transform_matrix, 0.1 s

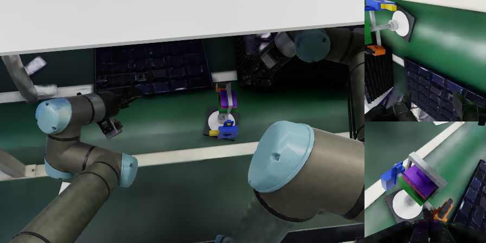R 580 -249 201, -11 56 -82, 77 58 29, 0. L 548 103 217, 50 -50 -71, -8 79 -61, 65. Camera 72 2 1024, 43 -5 -90, -11 -99 0
right matrix: -0.633 0.766 -0.112 0.580 0.597 0.576 0.559 -0.249 0.493 0.287 -0.821 0.201; gripper: 0.000
left matrix: -0.862 -0.082 0.500 0.548 -0.363 0.788 -0.497 0.103 -0.353 -0.610 -0.709 0.217; gripper: 0.065

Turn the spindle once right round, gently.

right matrix: -0.631 0.768 -0.110 0.580 0.599 0.573 0.559 -0.249 0.493 0.287 -0.822 0.219; gripper: 0.042
left matrix: -0.863 -0.083 0.499 0.548 -0.363 0.789 -0.496 0.103 -0.352 -0.609 -0.711 0.218; gripper: 0.064
